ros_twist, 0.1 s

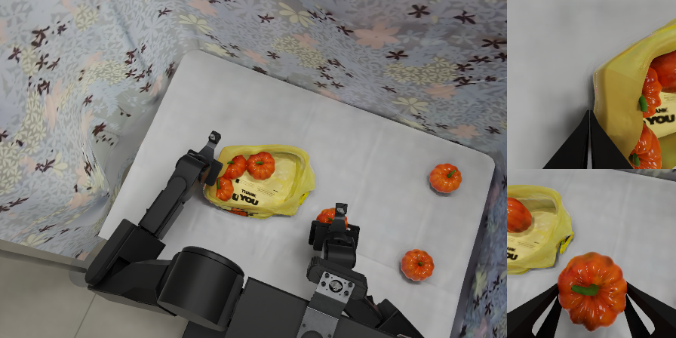R 281 -18 96, 57 14 -81, 24 -97 0, 75. L 325 362 49, 38 -4 -93, -11 -99 0, 1. Camera 11 110 1297, 27 10 -96, 36 -93 1

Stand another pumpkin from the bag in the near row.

right_twist: {linear: {x: -0.032, y: -0.285, z: -0.029}, angular: {x: 0.04, y: 0.06, z: -0.90}}
right_gripper: {position: 0.064}
left_twist: {linear: {x: 0.000, y: 0.000, z: 0.000}, angular: {x: 0.00, y: 0.00, z: 0.00}}
left_gripper: {position: 0.000}
